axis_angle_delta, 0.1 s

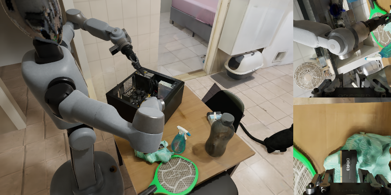R 330 -275 68, -10 -13 -99, -1 99 -12, 44. L 395 -42 424, 13 -93 -35, 29 38 -88, 25. Camera 73 -798 973, 31 68 -66, 91 -42 0

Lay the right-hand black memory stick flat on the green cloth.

right position: 0.4 0.3 1.8; rotation: 0.29 -0.90 0.33 0.5; gripper: 4.5
left rotation: -0.50 -0.23 0.84 0.1; gripper: 2.6
